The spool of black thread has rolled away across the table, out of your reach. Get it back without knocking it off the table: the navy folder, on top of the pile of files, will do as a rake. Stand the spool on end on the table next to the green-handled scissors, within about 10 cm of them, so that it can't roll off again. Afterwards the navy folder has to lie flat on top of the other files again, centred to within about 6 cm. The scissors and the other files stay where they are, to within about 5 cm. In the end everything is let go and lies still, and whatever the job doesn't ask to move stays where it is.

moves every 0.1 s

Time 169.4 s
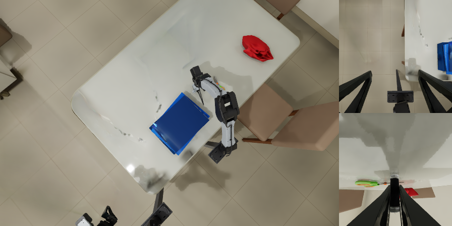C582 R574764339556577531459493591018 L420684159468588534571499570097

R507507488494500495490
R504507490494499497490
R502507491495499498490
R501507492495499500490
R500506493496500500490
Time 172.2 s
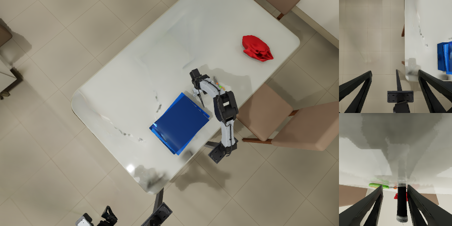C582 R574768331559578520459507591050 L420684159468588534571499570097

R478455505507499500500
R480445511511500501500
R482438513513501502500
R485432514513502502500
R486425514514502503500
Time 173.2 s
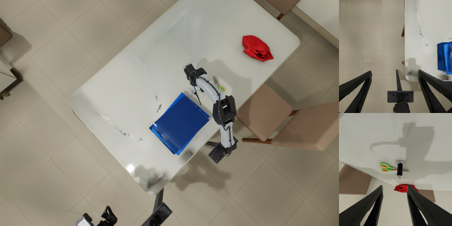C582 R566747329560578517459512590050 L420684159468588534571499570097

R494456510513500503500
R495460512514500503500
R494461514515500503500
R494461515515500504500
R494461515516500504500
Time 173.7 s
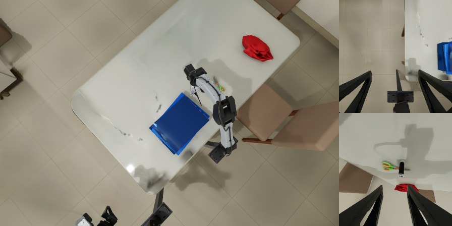C582 R566744328560578517459512590050 L420684159468588534571499570097

R494464515515500503500
R496471513512500502500
R498484510508500501500
R500497505503500500500
R501503501
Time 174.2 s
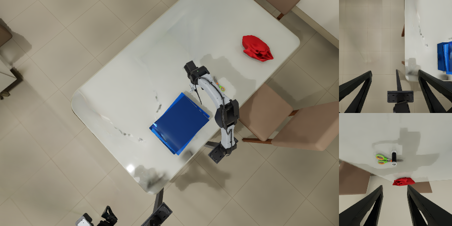C582 R565735332558577527458500591050 L420684159468588534571499570097

R501504500
R501504499
R501504499
R501504498
R501504498
R501504498
R501503499
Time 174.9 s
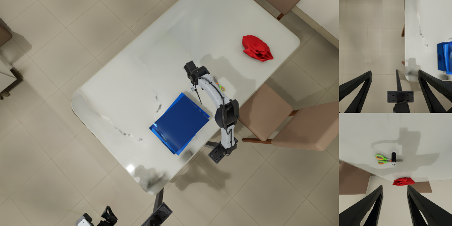C582 R565736332558577527458500591050 L420684159468588534571499570097

R501503499
R501502499
R501502500
hold
hold
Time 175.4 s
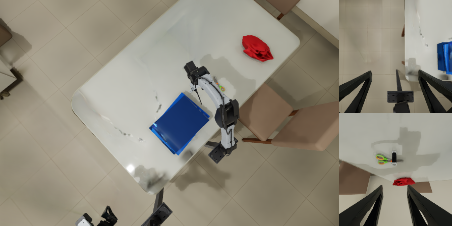C582 R565736331558577527458500591050 L420684159468588534571499570097

hold
hold
hold
hold
hold
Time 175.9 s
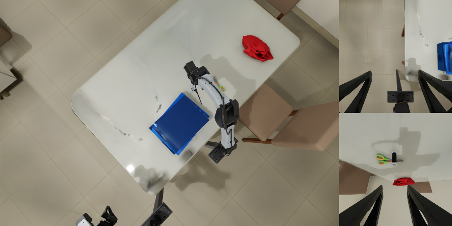C582 R565736331558577527458500591050 L420684159468588534571499570097

hold
hold
hold
hold
hold
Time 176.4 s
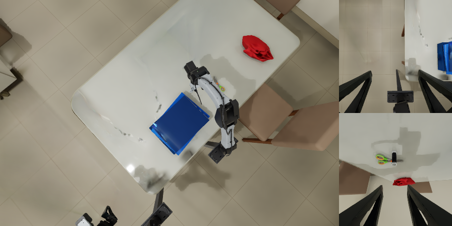C582 R565736331558577527458500591050 L420684159468588534571499570097

done
